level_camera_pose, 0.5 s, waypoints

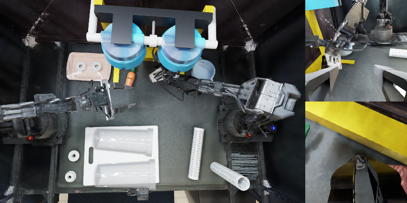R 71 804 297, -28 78 57, 89 -1 45, 14. L -50 645 113, 95 24 19, 17 10 -98, 61. Camera 856, 5 99 14, 100 -5 0
R518701324472578557589499545014 L488661278595524519517510402061

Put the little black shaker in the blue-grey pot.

R520691317473578556589499545000
